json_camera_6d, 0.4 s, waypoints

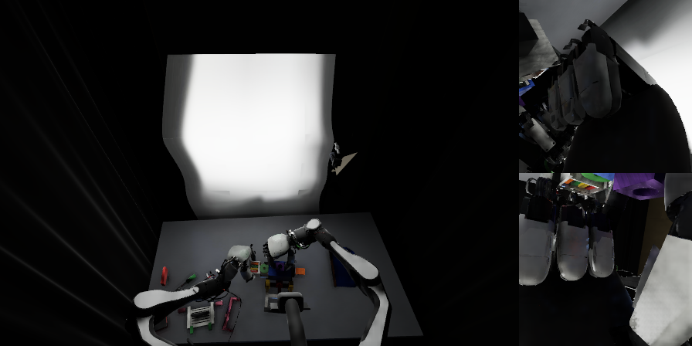R 89 410 1090, -4 99 10, 100 5 -6, 33, tips 30 105 76, 33 45 81, 25 75 10, 40 75 -2, 55 74 -17. L -31 428 1120, 83 44 34, 9 -70 71, 55, tips 33 -115 72, 34 -33 75, 16 -73 11, 31 -72 -4, 44 -72 -18. Camera 1193, -2 -71 -71
{"right": {"position": [0.089, 0.410, 1.090], "rotation": [0.063, -0.100, 0.993, 0.997, 0.045, -0.058], "gripper": 0.033, "thumb": [0.030, 0.105, 0.076], "index": [0.033, 0.045, 0.081], "middle": [0.025, 0.075, 0.010], "ring": [0.040, 0.075, -0.002], "little": [0.055, 0.074, -0.017]}, "left": {"position": [-0.031, 0.428, 1.120], "rotation": [-0.549, 0.557, 0.623, 0.086, -0.704, 0.705], "gripper": 0.055, "thumb": [0.033, -0.115, 0.072], "index": [0.034, -0.033, 0.075], "middle": [0.016, -0.073, 0.011], "ring": [0.031, -0.072, -0.004], "little": [0.044, -0.072, -0.018]}}

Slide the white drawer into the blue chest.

{"right": {"position": [0.088, 0.409, 1.090], "rotation": [0.066, -0.105, 0.992, 0.997, 0.045, -0.062], "gripper": 0.000, "thumb": [0.030, 0.105, 0.075], "index": [0.033, 0.045, 0.081], "middle": [0.025, 0.075, 0.010], "ring": [0.040, 0.075, -0.002], "little": [0.055, 0.074, -0.017]}, "left": {"position": [-0.024, 0.429, 1.118], "rotation": [-0.557, 0.560, 0.613, 0.072, -0.703, 0.708], "gripper": 0.011, "thumb": [0.033, -0.115, 0.072], "index": [0.034, -0.033, 0.075], "middle": [0.016, -0.073, 0.011], "ring": [0.030, -0.072, -0.004], "little": [0.044, -0.072, -0.018]}}
